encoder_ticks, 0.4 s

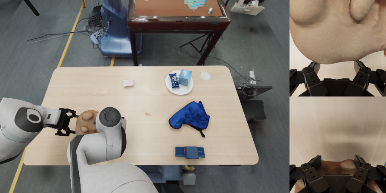R joints 42 26 4 -119 35 156 59, 428 225 102, -1 36 -93, -100 -2 1, 70. L joints 27 11 -3 -138 -28 136 90, 438 386 105, 1 -36 -93, -100 -3 0, 70. Camera 349 -18 794, 39 4 -92, 8 -100 -1
2526,2348,2096,694,2447,3824,2720,70,2353,2171,2014,482,1725,3599,3077,70

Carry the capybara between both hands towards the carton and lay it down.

2509,2330,2110,666,2472,3837,2685,70,2332,2152,1996,452,1704,3611,3063,70
